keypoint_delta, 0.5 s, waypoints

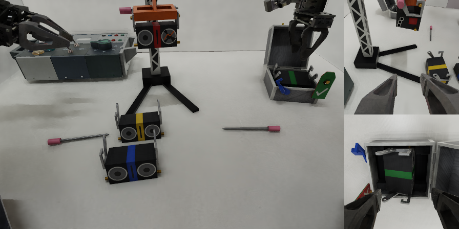R 334 206 534, -3 99 -10, 20 11 97, 66. L -229 138 443, 92 36 15, 15 0 -99, 29. Camera 315, -1 61 79, 100 2 0

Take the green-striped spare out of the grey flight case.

R495511496501497489500503498 L501499500500501495499500504
